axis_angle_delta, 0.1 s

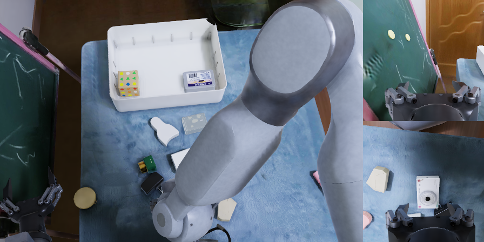R 341 -69 81, 31 -7 -95, 24 97 0, 80. L 535 219 132, 94 -13 -30, -14 -99 0, 90. Camera 127 22 1016, 39 -19 -90, -44 -90 0

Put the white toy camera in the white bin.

right position: 0.2 0.0 -1.2; rotation: 0.37 0.47 -0.80 0.7; gripper: 8.1
